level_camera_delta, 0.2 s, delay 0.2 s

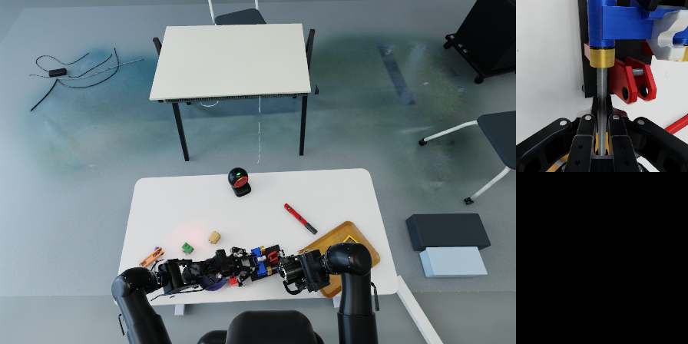R 76 1209 243, -8 96 25, -28 -26 92, 10. L -36 1188 257, 82 51 26, 30 2 -95, 39. Camera 1292, -2 87 49, 100 2 0

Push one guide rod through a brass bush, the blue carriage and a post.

R488501497499499501490 L500500500500500500495
